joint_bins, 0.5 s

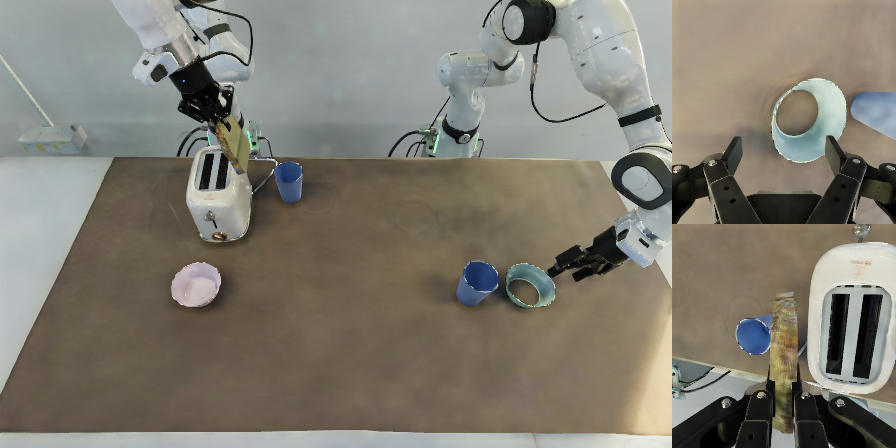R joints 2 -35 3 -134 19 101 0, 367 -287 311, 1 29 -96, 5 -96 -29, 13. L joints 1 23 14 -101 -31 114 29, 626 511 87, 5 -39 -92, 6 -92 40, 82. Camera 1047 -36 891, -58 1 -82, 0 100 1

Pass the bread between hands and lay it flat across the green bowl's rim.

142 147 121 131 178 143 117 36 134 110 122 109 95 110 140 240
